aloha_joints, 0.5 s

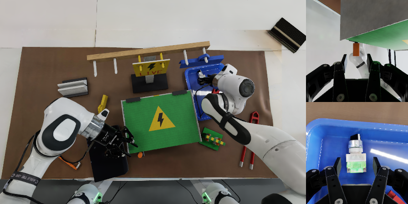R joints 1 27 6 -110 6 163 -16, 728 -315 38, 42 13 -90, 29 -96 -1, 60. L joints 8 -7 -25 -129 -58 87 -50, 337 94 238, -52 -73 -45, 81 -58 0, 45. Camera 454 18 866, 15 -2 -99, 0 -100 2
[0.138, -0.115, -0.435, -2.245, -1.005, 1.510, -0.873, 0.51, 0.013, 0.479, 0.106, -1.921, 0.110, 2.853, -0.285, 0.68]

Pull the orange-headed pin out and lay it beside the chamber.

[0.138, -0.115, -0.435, -2.245, -1.005, 1.510, -0.873, 0.51, 0.020, 0.478, 0.100, -1.926, 0.106, 2.858, -0.272, 0.68]
